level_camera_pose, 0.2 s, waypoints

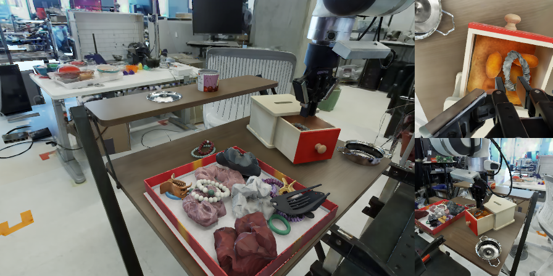R 268 212 579, -1 100 0, -88 -1 -47, 22. Camera 336, 2 46 89, 100 -4 0
R567553395499600500412499453022

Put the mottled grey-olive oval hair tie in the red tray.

R567562395500600500412500453022
